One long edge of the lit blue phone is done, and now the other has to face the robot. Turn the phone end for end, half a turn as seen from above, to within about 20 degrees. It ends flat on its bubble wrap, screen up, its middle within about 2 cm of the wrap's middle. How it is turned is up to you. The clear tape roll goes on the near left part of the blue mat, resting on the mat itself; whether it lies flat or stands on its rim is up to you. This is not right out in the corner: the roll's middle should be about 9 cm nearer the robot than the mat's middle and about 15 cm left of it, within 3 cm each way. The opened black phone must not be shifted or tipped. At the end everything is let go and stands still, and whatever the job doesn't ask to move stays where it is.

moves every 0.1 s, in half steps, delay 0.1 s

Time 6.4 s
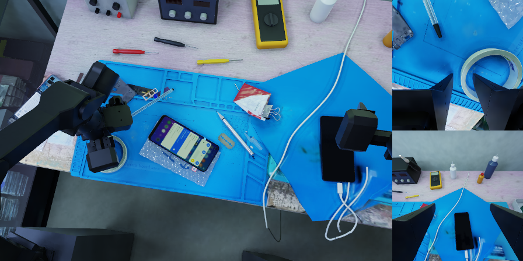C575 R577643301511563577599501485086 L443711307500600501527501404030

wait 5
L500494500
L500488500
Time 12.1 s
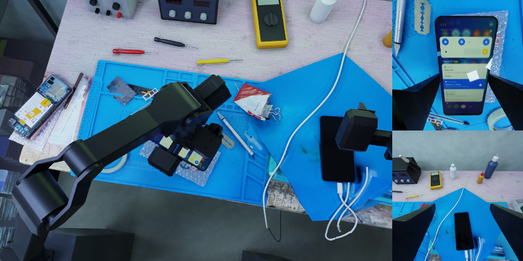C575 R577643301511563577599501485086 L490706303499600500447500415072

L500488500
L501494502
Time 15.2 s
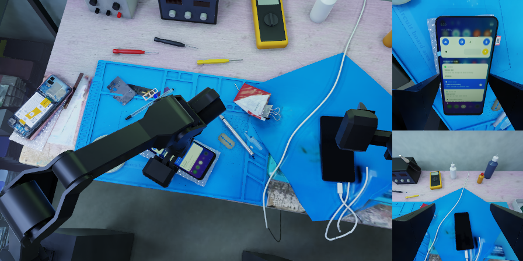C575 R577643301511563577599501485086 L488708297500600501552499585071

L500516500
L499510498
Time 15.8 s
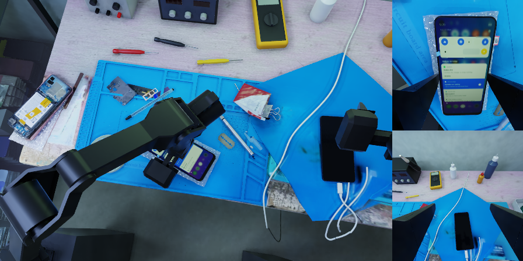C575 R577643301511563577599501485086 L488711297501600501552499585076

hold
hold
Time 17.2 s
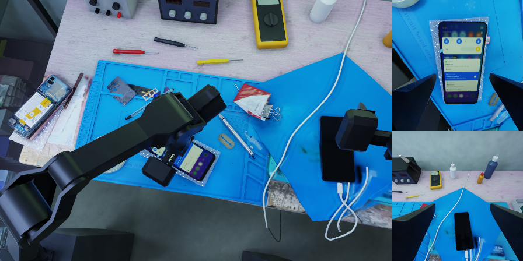C575 R577643301511563577599501485086 L488703297501600501552499585086

L485442488
L483444485
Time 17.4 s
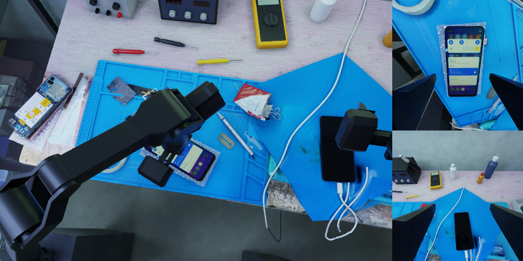C575 R577643301511563577599501485086 L487697296501600501552499585086

L484460487
L487472492
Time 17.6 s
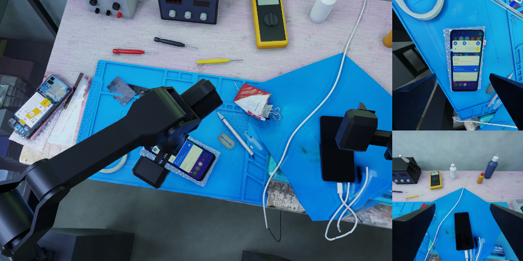C575 R577643301511563577599501485086 L485692295501600501552499585086

L495488496
L499494498
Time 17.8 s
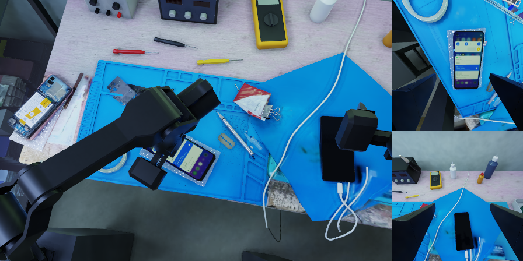C575 R577643301511563577599501485086 L484690294501600501552499585086

L501498502
hold
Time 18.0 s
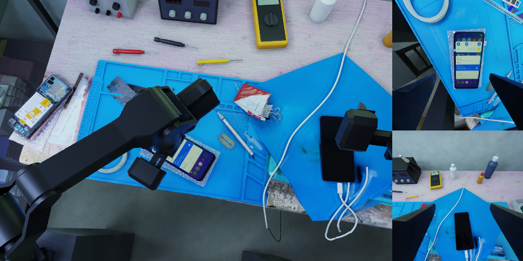C575 R577643301511563577599501485086 L484689294501600501552499585086

hold
hold
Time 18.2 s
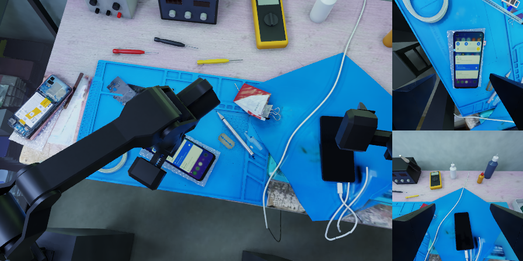C575 R577643301511563577599501485086 L484689294501600501552498585086

hold
hold
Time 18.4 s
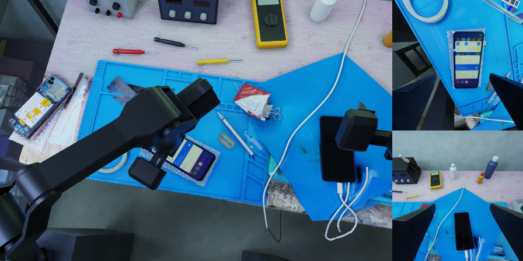C575 R577643301511563577599501485086 L484689294501600501552498585086

hold
hold
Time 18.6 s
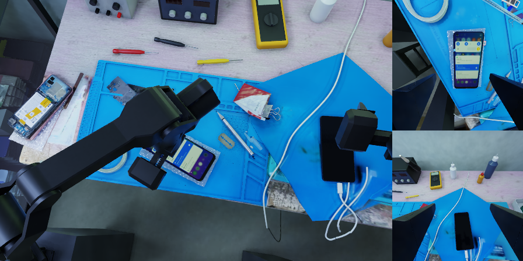C575 R577643301511563577599501485086 L484689294501600501552499585086

hold
hold
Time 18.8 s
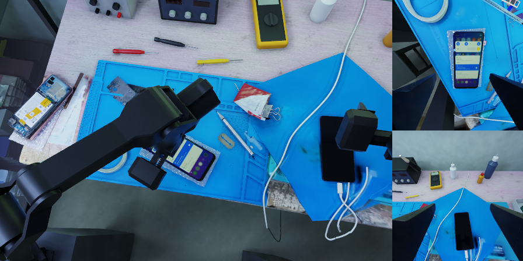C575 R577643301511563577599501485086 L484689294501600501552499585086

hold
hold
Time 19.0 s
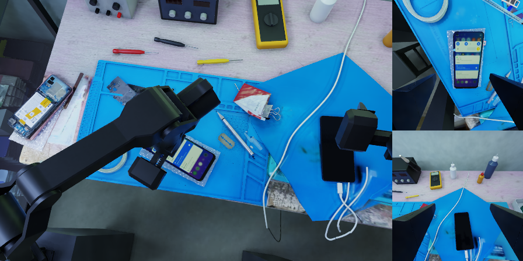C575 R577643301511563577599501485086 L484689294501600501552498585086

hold
hold
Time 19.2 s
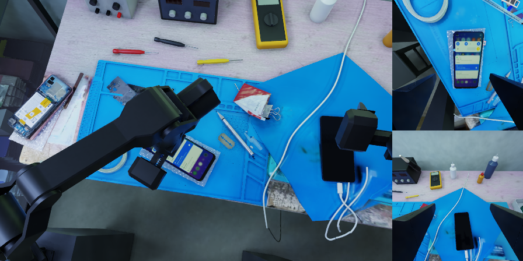C575 R577643301511563577599501485086 L484689294501600501552498585086

done
